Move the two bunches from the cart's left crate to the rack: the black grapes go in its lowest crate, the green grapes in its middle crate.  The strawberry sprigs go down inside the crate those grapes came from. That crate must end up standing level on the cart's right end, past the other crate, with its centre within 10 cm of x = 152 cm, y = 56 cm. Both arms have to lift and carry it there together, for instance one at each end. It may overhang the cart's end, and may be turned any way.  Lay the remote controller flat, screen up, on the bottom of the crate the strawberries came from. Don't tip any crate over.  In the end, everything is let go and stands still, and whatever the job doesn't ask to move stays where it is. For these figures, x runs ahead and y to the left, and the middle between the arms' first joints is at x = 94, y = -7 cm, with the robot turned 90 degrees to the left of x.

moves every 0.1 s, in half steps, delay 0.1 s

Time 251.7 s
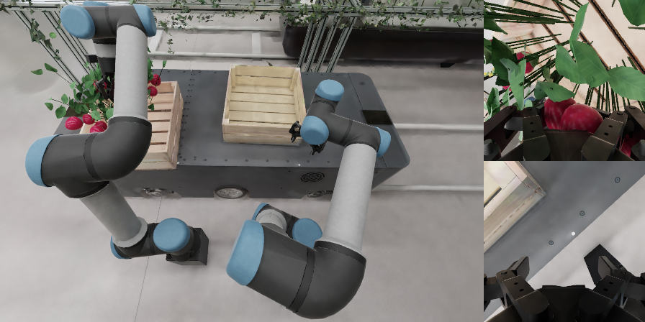C558 R567674373499600500572501431085 L387645399496588454559540571017

L504550500
L504548500
L504550500503500499490
L503550499
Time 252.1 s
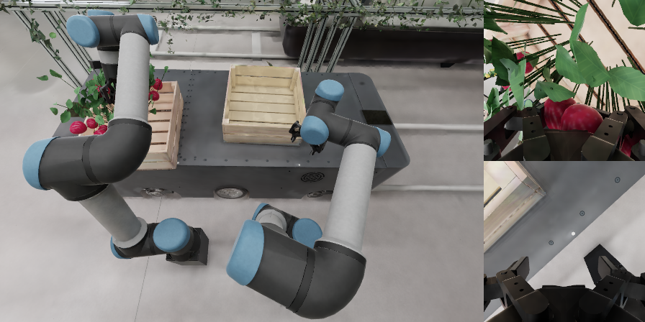C558 R567674373499600500572501431085 L387649398496589454558539571017

L503550499
L503550499
L502552501
L502552501
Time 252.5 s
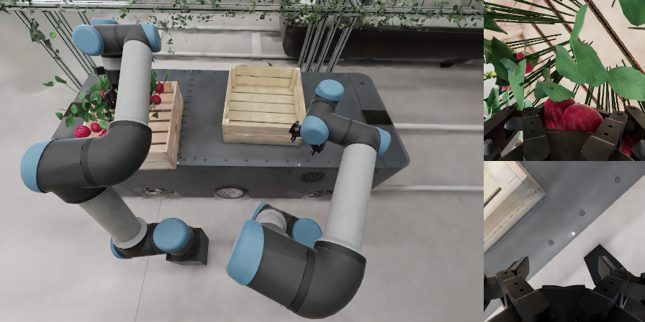C558 R567674373499600500572501431085 L388655398496589455559539571017

L502550501
L502550501
L502550501
L501550498
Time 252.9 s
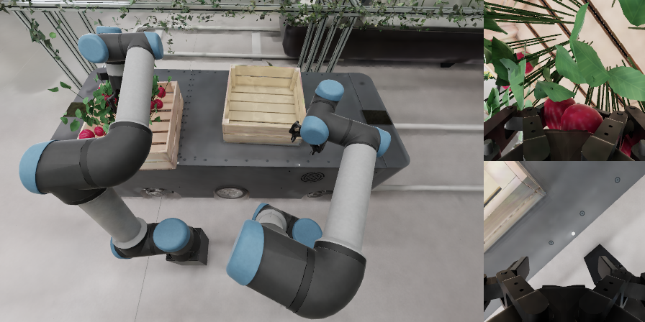C558 R567674373499600500572501431085 L388661398496589455559539571017

L501550498
L501550498
L502550501
L502548501
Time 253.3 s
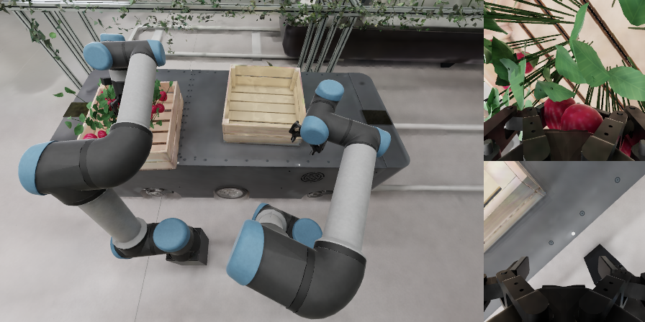C558 R567674373499600500572501431085 L388667398496589455559539571017

L502538501
L502536501
L500532500
L500532500
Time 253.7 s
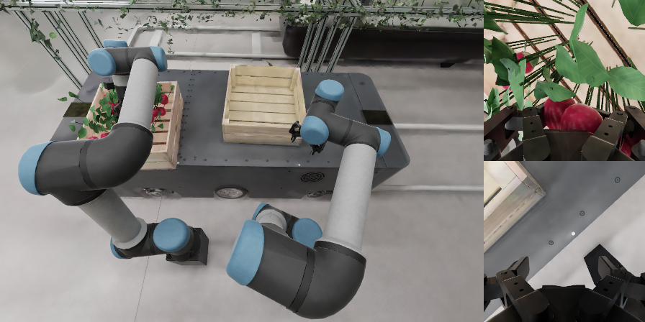C558 R567674373499600500572501431085 L388671398496589455559539571017

L500530500
L502530501
L502528501
L502526501
